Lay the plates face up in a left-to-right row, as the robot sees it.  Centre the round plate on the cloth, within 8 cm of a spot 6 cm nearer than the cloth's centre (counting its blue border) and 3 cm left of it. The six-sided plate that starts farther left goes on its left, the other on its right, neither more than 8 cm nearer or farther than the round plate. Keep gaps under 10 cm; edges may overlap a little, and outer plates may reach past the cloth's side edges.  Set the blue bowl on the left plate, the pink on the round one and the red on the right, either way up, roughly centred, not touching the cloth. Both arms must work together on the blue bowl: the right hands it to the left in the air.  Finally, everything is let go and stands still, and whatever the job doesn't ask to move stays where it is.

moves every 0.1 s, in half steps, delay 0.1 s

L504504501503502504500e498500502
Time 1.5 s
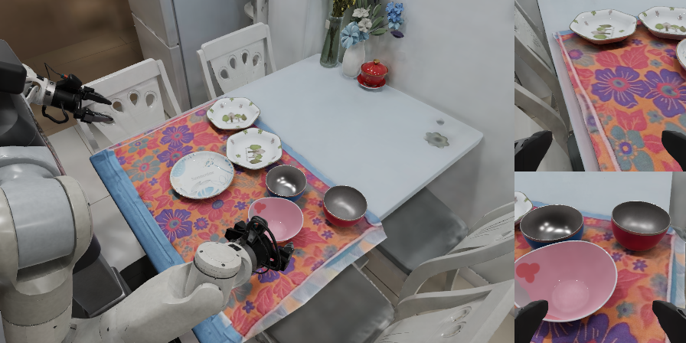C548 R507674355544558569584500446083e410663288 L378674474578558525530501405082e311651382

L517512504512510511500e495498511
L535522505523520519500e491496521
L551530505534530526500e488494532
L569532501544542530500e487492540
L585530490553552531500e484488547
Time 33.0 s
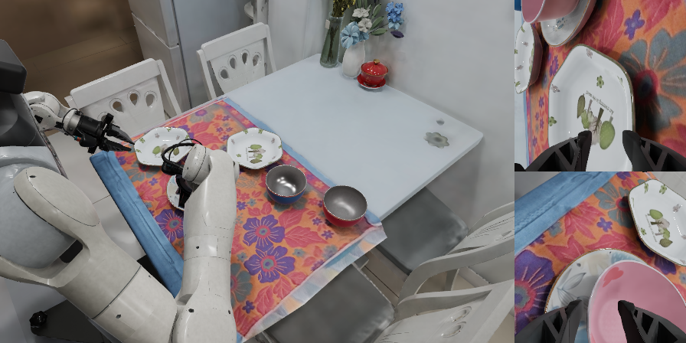C548 R448678399457577548528460588030e473642290 L396690450577564507440576473024e298636383

hold
hold
R507500505499506504500e502498502
R528498525498522514500e509492505
R563500546497544523500e517484508
R606506554494564527500e521476509
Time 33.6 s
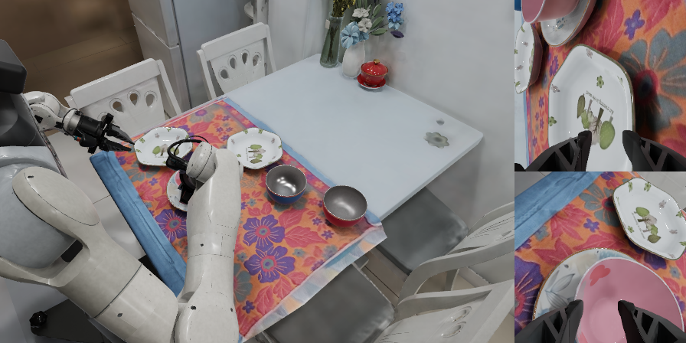C548 R454677404458573555545465582030e475640291 L396690450577564507440576473024e298636383

R644514551490578528500e526472511
R674524535483586524500e526470513
R683534509480584519500e526470511
R672534485480574513500e521470509
R637532471481558509500e517476506
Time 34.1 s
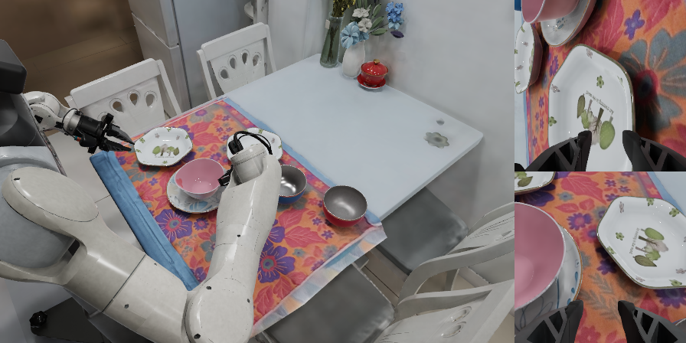C548 R494683410488575565594487532030e480634294 L396690450577564507440576473024e298636383

R586520476486536504500e511486505
R535510487494514501500e505494503
R508504497
hold
hold
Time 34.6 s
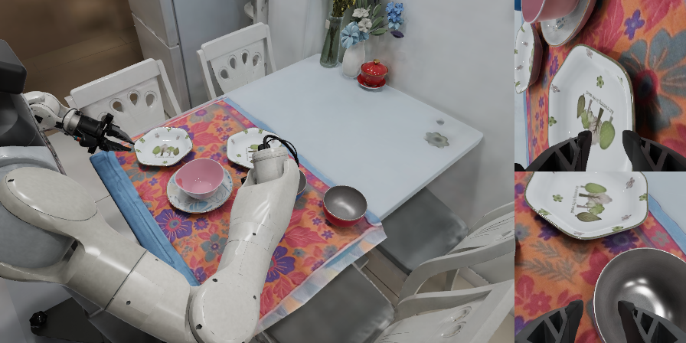C548 R505685408497578562598490517030e482631294 L396690450577564507440576473024e298636383

hold
R500512500
R498522502
R495530507
R491530511
R494528513
R496526515
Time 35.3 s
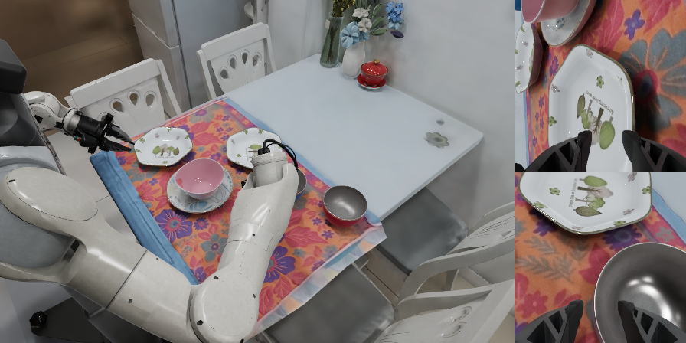C548 R505690409497578562598490517030e481633296 L396690450577564507440576473024e298636383

R496526517
R496524519
R496518515
R497512510
R499506506500500500470
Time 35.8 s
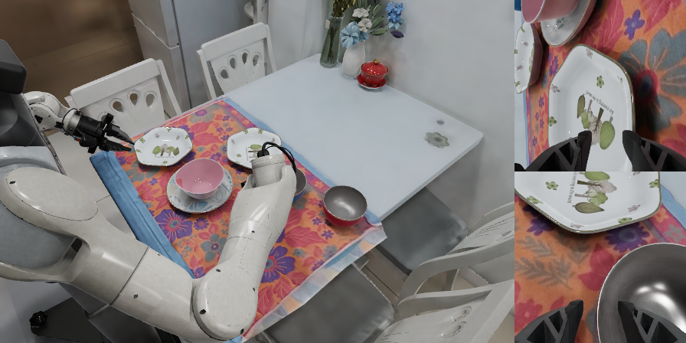C548 R505695413497578562598490517030e481636300 L396690450577564507440576473024e298636383

R499504506500500500470
R499502504500500500484
hold
R496492501
R496480501
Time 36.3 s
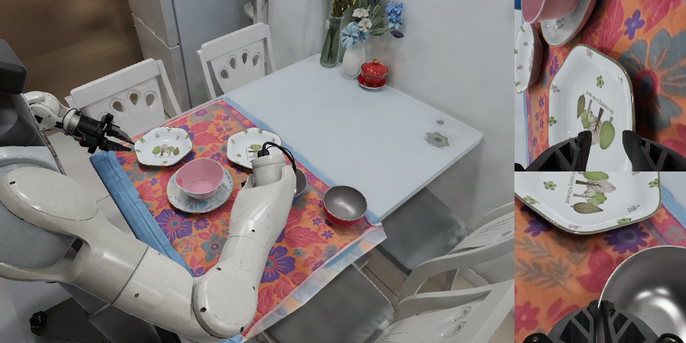C548 R505696413497578562598490517003e481636300 L396690450577564507440576473024e298636383

R498470502
R503464504
R500464502
R500466502e512480496
R500468502e512478496
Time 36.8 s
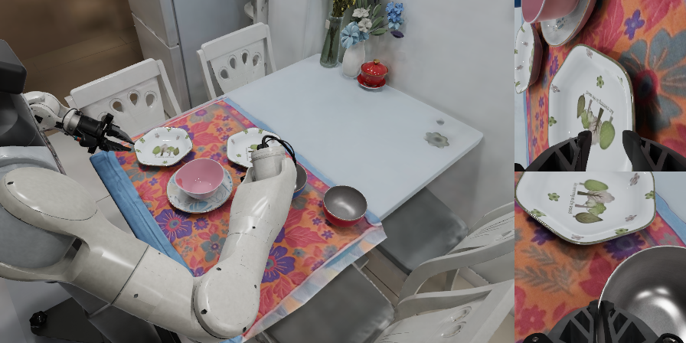C548 R504689413496578562598491517004e482633300 L396690450577564507440576473024e298636383

R502470502
R498470502
R498470502
R500480502
R500490502
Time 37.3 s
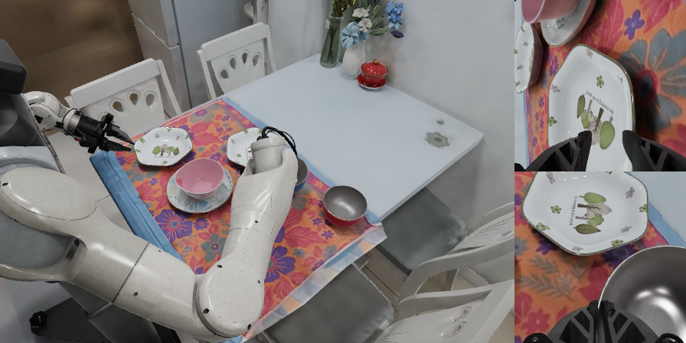C548 R505683413497579562598490517004e484630299 L396690450577564507440576473024e298636383

hold
hold
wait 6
L506498501498500498500e501502504
L525490503495498495500e504510516
L551482507492496487500e510520529
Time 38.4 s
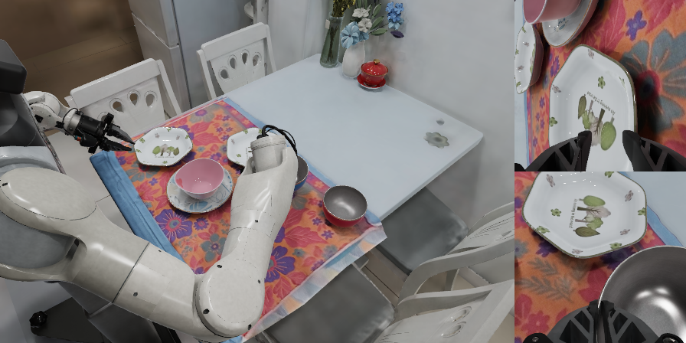C548 R504682413497578562598490517003e484630299 L398690451578562507442576471024e299638386

L576472510487496482500e516528544
L594464511483496478500e524534559
L606456508479496479500e530536571
L613452503475498479500e537534582
L615448498472500484500e545530591
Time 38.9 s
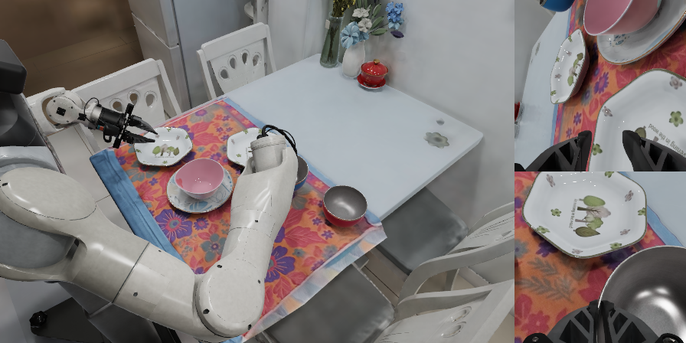C548 R504682413497578562598490517003e484630299 L423679453588548501458579456024e306644401

L610450495468502490500e550520600
L604452490467504494500e552508604
L591460488466504503500e552494604
L573468486467502513500e552480602
L555476490468502520500e550466598
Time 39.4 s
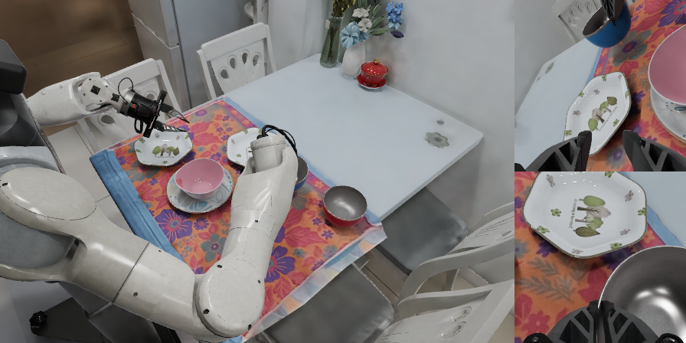C548 R504682413497578562598490517003e484630299 L448668450588545485458562434024e318645426

L538482495469500526500e545454593
L517488508472496532500e538442584
L498492514475492536500e530436571
L483494523475488536500e520432558
L472490528477486535500e512430547
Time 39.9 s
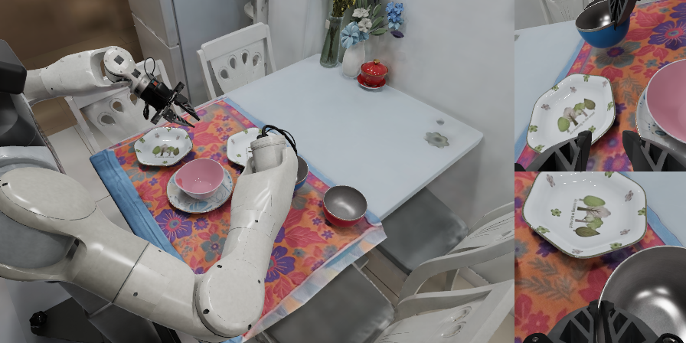C548 R504682413497578562598490517003e484630299 L451666450575561475449531420024e326633445

L460488536479482535500e505432538
L456484536480480531500e500438526
L456482532482480529500e494446517
L457482526485482524500e493454511
L465482521486484518500e491462505
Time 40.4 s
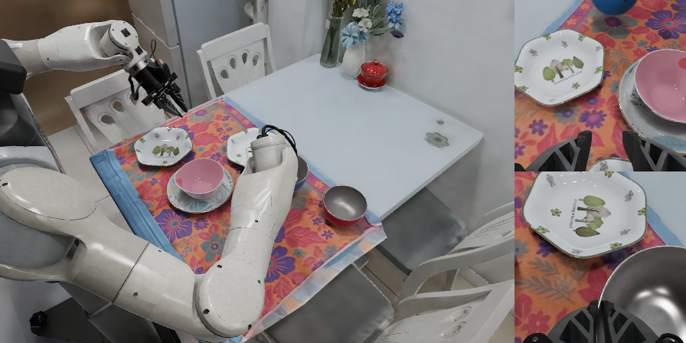C548 R504682413497578562598490517003e484630299 L440662458558576472460498408024e327617453

L474488516489488512500e492474503
L485492510495492507500e496484501
L493496505e498494500
hold
hold
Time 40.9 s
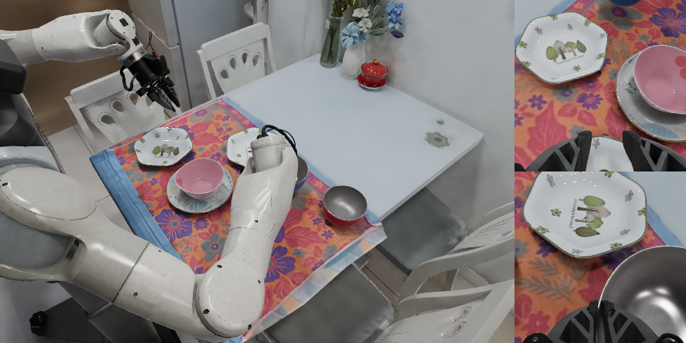C548 R504682413497578562598490517003e484630300 L436660460556578472466491407024e326613454

hold
hold
R482496513502492502498e501500510
R432488550505474505498e505504536
R365474591511450507498e510506571
R305462607513428508498e510504600
